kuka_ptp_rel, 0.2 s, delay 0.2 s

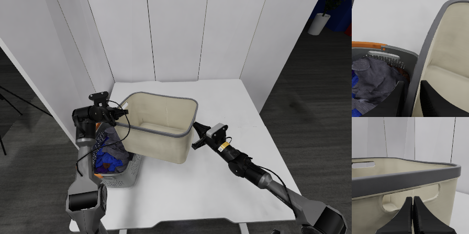R joints 35 83 -63 -1 -16 0, 390 -37 412, 81 59 1, 59 -81 -2, 0. L joints 8 104 -123 -14 70 1, 487 319 396, 70 -13 -71, 0 -98 18, 16. Camera -73 72 968, 68 -3 -73, -5 -100 0

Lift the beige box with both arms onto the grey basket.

R: PTP_REL {A1 1.56, A2 4.13, A3 -4.23, A4 -1.82, A5 -0.10, A6 1.63}
L: PTP_REL {A1 4.22, A2 -1.44, A3 1.72, A4 -1.55, A5 0.17, A6 1.37}
L: GRIP(0.0)
